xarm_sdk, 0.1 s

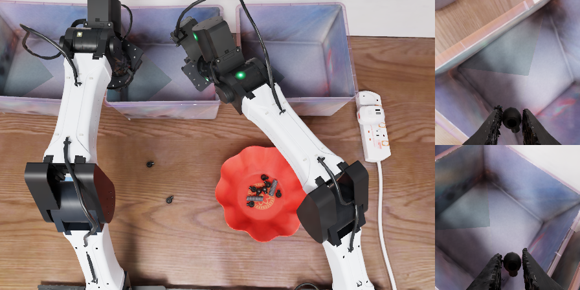R 524 96 231, 64 40 -66, 65 -73 19, 16. L 505 252 198, 39 -1 -92, 79 -52 34, 16. Camera 57 45 914, 35 0 -94, 2 -100 1
right.set_servo_cartesian([524.0, 95.7, 230.8, 163.7, -46.8, 53.7])
right.set_gripper_position(151)
left.set_servo_cartesian([505.1, 251.5, 197.6, 159.8, -11.3, 60.8])
left.set_gripper_position(154)

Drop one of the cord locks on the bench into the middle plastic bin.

right.set_servo_cartesian([523.4, 94.1, 198.8, 165.1, -43.9, 53.8])
right.set_gripper_position(284)
left.set_servo_cartesian([516.9, 248.9, 194.1, 159.1, -11.8, 60.1])
left.set_gripper_position(289)
